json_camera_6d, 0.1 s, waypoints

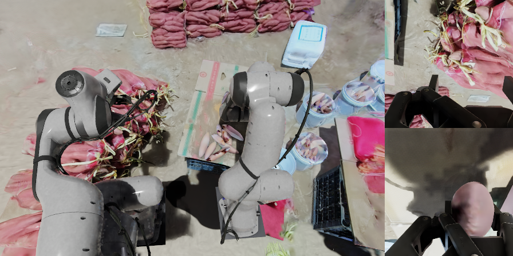R 286 -141 1334, 8 10 99, -97 -22 10, 51. L -306 -98 859, -4 2 100, -100 5 -4, 89. Camera 1138, 0 -47 -88
{"right": {"position": [0.286, -0.141, 1.334], "rotation": [-0.226, 0.971, -0.075, -0.971, -0.218, 0.101], "gripper": 0.051}, "left": {"position": [-0.306, -0.098, 0.859], "rotation": [0.046, 0.999, -0.019, -0.998, 0.046, -0.044], "gripper": 0.089}}

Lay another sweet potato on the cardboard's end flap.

{"right": {"position": [0.289, -0.142, 1.348], "rotation": [-0.193, 0.979, -0.059, -0.977, -0.187, 0.103], "gripper": 0.011}, "left": {"position": [-0.306, -0.098, 0.859], "rotation": [0.046, 0.999, -0.019, -0.998, 0.046, -0.044], "gripper": 0.089}}
